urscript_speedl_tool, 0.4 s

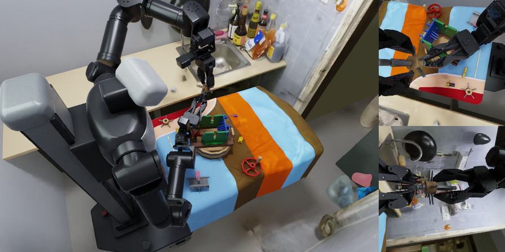R 66 875 790, 44 -27 86, 89 3 -45, 11. L 77 814 808, 8 99 -6, -55 10 83, 42. Camera 1146, 0 82 57, 100 0 0

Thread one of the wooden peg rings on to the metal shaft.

speedl(in_tool([0.000, 0.000, 0.000, 0.00, 0.00, 0.00]), a=5) # right
rq_move(255) # right
speedl(in_tool([0.002, 0.000, -0.014, 0.01, 0.00, -0.02]), a=5) # left
rq_move(138) # left
